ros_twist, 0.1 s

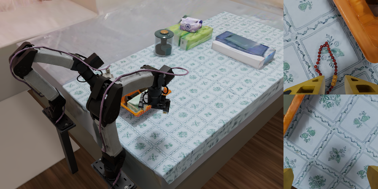R 295 -169 142, 20 18 -96, 59 -81 -3, 79. L 250 168 67, 42 -20 -89, -44 -90 0, 20. Camera -325 -769 943, 52 57 -64, 74 -67 0

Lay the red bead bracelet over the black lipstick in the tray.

right_twist: {linear: {x: 0.001, y: -0.016, z: 0.001}, angular: {x: 0.01, y: 0.01, z: -0.08}}
right_gripper: {position: 0.080}
left_twist: {linear: {x: 0.000, y: 0.000, z: 0.000}, angular: {x: 0.00, y: 0.00, z: 0.00}}
left_gripper: {position: 0.019}
